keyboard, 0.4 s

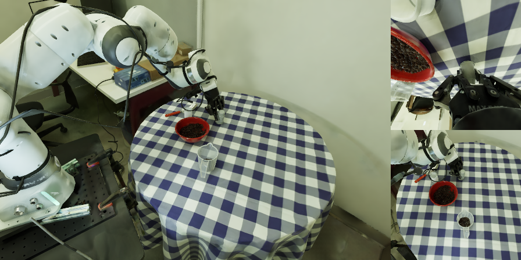R 126 632 831, 35 89 -27, 63 -1 78, 40. Camera 672, 0 65 76, 100 0 0

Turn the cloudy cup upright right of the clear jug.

> d16 r4 s46 i10 e6 j11 x40
